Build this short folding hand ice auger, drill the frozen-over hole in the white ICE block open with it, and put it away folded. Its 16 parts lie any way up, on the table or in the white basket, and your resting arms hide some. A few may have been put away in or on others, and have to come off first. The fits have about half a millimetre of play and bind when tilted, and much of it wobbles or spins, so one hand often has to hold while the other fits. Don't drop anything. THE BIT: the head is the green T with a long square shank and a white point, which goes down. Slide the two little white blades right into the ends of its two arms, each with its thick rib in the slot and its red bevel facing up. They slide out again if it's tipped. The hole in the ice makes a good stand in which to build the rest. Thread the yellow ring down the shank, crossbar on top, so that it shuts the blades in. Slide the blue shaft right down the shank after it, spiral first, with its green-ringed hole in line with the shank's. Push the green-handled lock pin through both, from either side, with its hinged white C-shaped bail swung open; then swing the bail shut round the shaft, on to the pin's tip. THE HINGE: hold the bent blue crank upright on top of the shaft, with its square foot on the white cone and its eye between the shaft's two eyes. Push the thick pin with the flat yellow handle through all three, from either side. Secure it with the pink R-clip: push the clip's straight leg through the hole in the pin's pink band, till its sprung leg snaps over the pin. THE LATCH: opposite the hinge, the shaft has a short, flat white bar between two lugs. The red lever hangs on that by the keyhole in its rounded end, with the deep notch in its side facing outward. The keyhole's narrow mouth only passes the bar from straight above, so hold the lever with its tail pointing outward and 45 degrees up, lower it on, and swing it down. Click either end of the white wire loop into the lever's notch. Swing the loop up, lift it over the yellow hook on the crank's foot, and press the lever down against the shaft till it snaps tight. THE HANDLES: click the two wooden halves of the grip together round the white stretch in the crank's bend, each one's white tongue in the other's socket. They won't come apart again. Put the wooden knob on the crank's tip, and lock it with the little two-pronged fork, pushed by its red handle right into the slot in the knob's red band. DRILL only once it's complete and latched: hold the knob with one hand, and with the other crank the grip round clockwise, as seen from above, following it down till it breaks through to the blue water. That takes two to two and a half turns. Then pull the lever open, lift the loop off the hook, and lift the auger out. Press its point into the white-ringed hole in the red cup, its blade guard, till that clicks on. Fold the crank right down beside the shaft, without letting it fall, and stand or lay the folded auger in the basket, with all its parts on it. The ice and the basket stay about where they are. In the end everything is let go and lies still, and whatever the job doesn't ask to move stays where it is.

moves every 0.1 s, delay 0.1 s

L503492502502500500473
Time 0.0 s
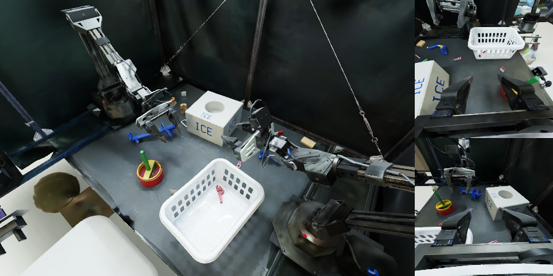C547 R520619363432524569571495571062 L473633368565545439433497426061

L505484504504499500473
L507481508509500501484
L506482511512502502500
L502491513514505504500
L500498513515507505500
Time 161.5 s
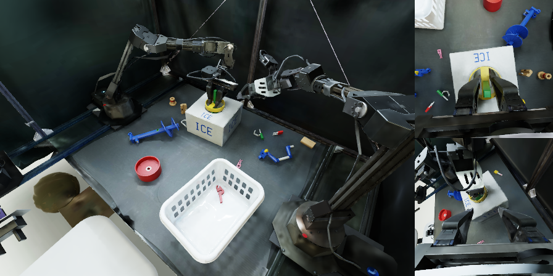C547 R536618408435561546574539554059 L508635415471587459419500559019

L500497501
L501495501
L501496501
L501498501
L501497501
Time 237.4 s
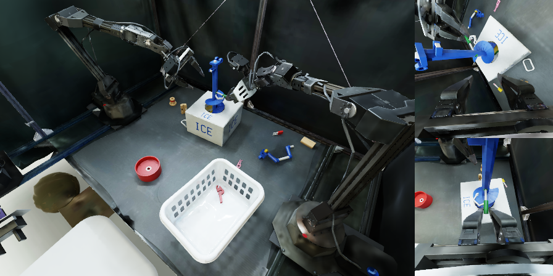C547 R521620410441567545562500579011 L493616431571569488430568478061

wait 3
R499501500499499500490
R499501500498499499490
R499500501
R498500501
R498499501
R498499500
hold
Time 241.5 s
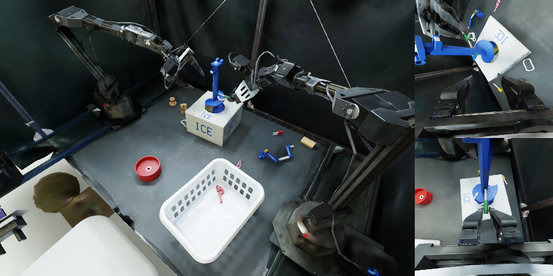C547 R523621408443570544562501579011 L493616431571569488430568478061

R498500499
R498500499
hold
hold
hold
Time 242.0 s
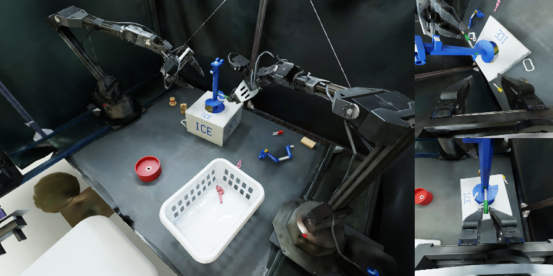C547 R523621408443570544562501579011 L493616431571569488430568478061

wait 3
R499500501
R498500501
R498500501
R499500502
R499500503
R500500502
R500500503
R499500504
R498500504
R498500504
R498499504
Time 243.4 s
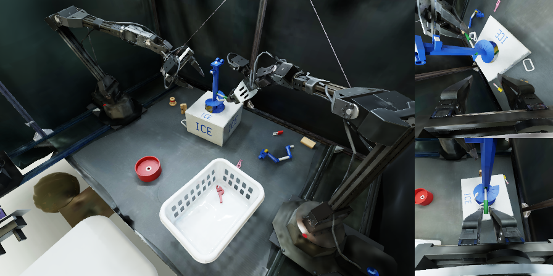C547 R522621408443570543562501579011 L493616431571569488430568478061

R498499505
R498500505
R497500504
R498500504
R498500503
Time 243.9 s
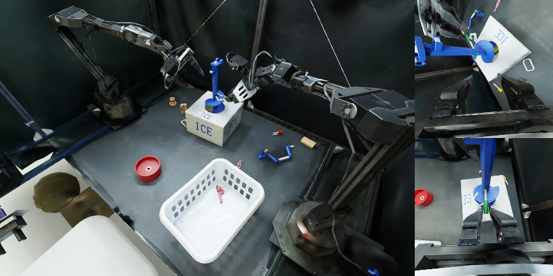C547 R521621409443570543562501579011 L493616431571569488430568478061

R499500503
R499500503
R499500503
R499499502
hold
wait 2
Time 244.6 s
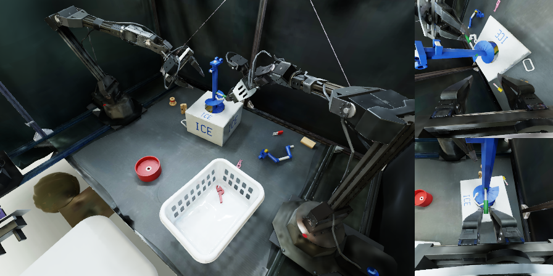C547 R521621410443570544562501579011 L493616431571569488430568478061

R499500500
R499500501
R498500501
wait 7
R499501500
R499501501
R498501501
R498501501
hold
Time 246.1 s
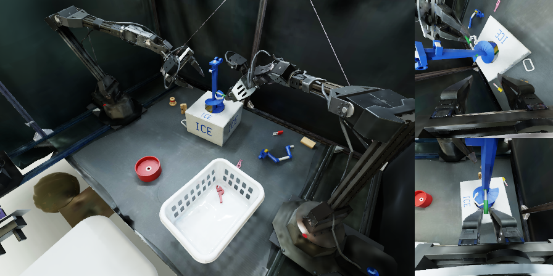C547 R520621410443570544562501579011 L493616431571569488430568478061

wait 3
R500501501
R499500501
R497500502
R495500503
R494500504
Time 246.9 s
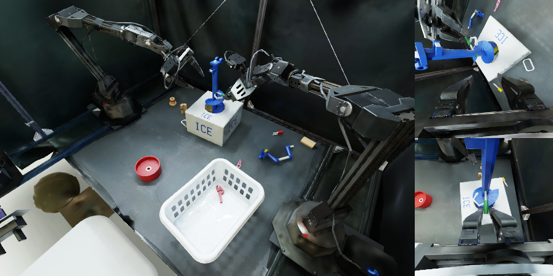C547 R520621411443570544562501578011 L493616431571569488430568478061

R494500504
R500500500
R500500500
R500500500
R501500499
R502499498
R502499498
R501498498498500498490
R501497498496501495490
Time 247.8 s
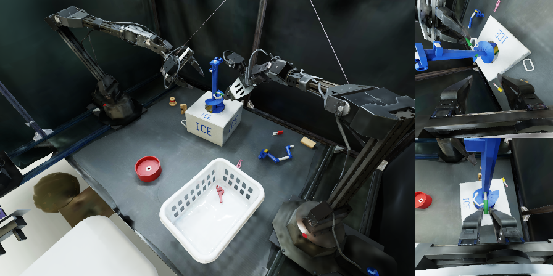C547 R519620412444570543562501579011 L493616431571569488430568478061

R500500500500500500490
R500500500500500500490
R502500500
R503499500
R503499500
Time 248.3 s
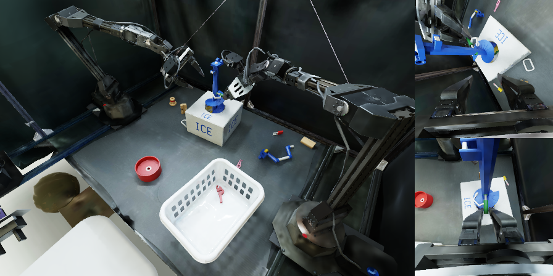C547 R518620411445572542562502578011 L493616431571569488430568478061

R503499500
R503498500
R503499500
R501498502
R499498503
R497499504
R495499505
R494499505
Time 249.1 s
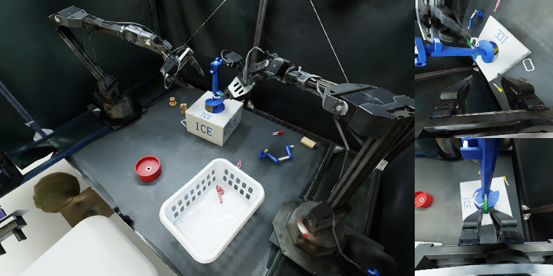C547 R518620412446573542562502578011 L493616431571569488430568478061

R493500505
R491500504
R492499504
R493499503
R495500501
